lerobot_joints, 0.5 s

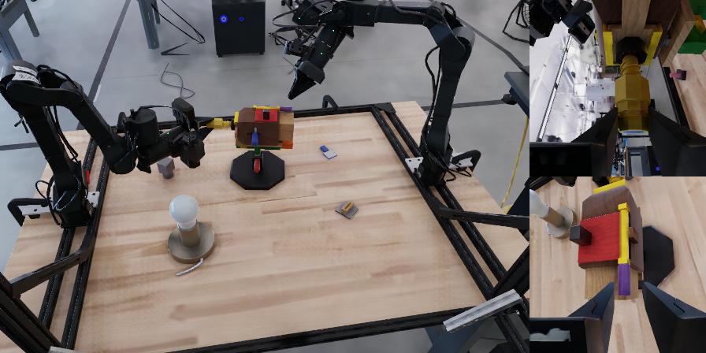R joints -36 97 90 -60 -34 -13, 154 -101 227, -24 60 -77, 91 -15 -40, 22. L joints 14 90 15 74 -21 91, 149 119 165, 57 -82 -3, 0 4 -100, 22. Camera -659 95 726, 72 -11 -69, -15 -99 0
{"right_j1.pos": -36.1, "right_j2.pos": 97.4, "right_j3.pos": 89.8, "right_j4.pos": -59.7, "right_j5.pos": -33.6, "right_j6.pos": -13.5, "right_grip.pos": 27, "left_j1.pos": 14.2, "left_j2.pos": 89.8, "left_j3.pos": 15.1, "left_j4.pos": 73.6, "left_j5.pos": -20.8, "left_j6.pos": 90.7, "left_grip.pos": 27}

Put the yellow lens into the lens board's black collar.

{"right_j1.pos": -36.1, "right_j2.pos": 97.4, "right_j3.pos": 89.8, "right_j4.pos": -59.7, "right_j5.pos": -33.6, "right_j6.pos": -13.5, "right_grip.pos": 28, "left_j1.pos": 13.1, "left_j2.pos": 91.8, "left_j3.pos": 17.1, "left_j4.pos": 73.4, "left_j5.pos": -21.9, "left_j6.pos": 90.3, "left_grip.pos": 0}
